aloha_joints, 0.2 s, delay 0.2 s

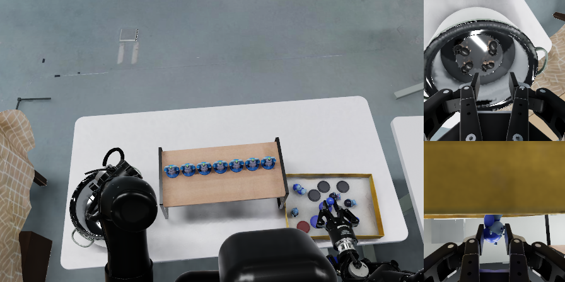R joints 23 -50 -3 96 73 40 36, 362 -320 67, 90 6 -42, -5 100 4, 31. L joints -128 7 100 -98 138 24 -17, 305 385 192, -1 29 -96, -76 63 19, 44. Camera 10 48 1278, 44 3 -90, 1 -100 -2
[-2.232, 0.115, 1.737, -1.707, 2.412, 0.427, -0.293, 0.51, 0.395, -0.864, -0.044, 1.668, 1.272, 0.701, 0.626, 0.35]

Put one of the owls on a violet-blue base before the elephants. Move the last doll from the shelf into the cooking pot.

[-2.262, 0.116, 1.742, -1.715, 2.410, 0.446, -0.309, 0.51, 0.387, -0.866, -0.031, 1.668, 1.268, 0.693, 0.622, 0.14]
